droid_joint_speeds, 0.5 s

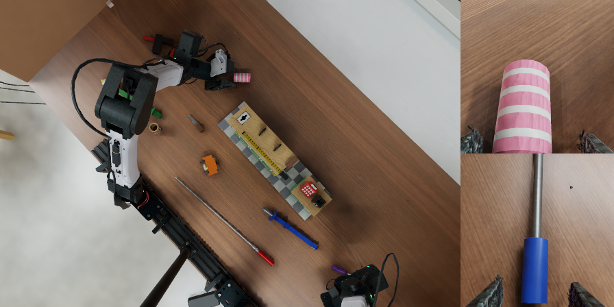R joints -22 106 51 -39 40 97, 207 -449 24, -30 -57 -76, -89 45 1, 37. L joints 22 129 72 1 54 50, 480 304 26, 61 -62 -49, -70 -71 2, 53. Camera 236 56 911, 7 8 -99, 72 -69 -1

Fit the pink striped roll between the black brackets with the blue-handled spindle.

[-0.06, 0.04, 0.01, 0.11, -0.01, 0.00, 0.60, 0.00, 0.05, -0.03, 0.05, 0.01, -0.02, 0.42]
